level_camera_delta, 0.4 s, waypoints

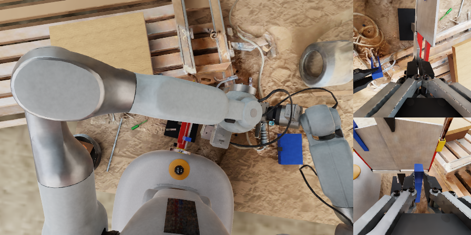R 194 794 103, -81 56 20, 24 0 97, 14. L 98 761 76, -13 99 9, -96 -15 23, 4. Camera 1233, 0 100 8, 100 0 0

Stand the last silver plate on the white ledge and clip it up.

R502504503500500497486 L499510506501499501496
